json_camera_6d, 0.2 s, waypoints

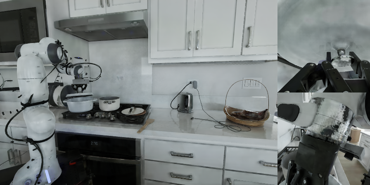R -571 0 1305, -19 85 49, -89 7 -46, 34. Camera 398, -1 -99 -14
{"arm": {"position": [-0.571, 0.000, 1.305], "rotation": [0.423, 0.522, -0.741, -0.887, 0.070, -0.456], "gripper": 0.034}}

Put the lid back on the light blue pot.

{"arm": {"position": [-0.570, 0.013, 1.307], "rotation": [0.420, 0.536, -0.733, -0.888, 0.074, -0.455], "gripper": 0.000}}
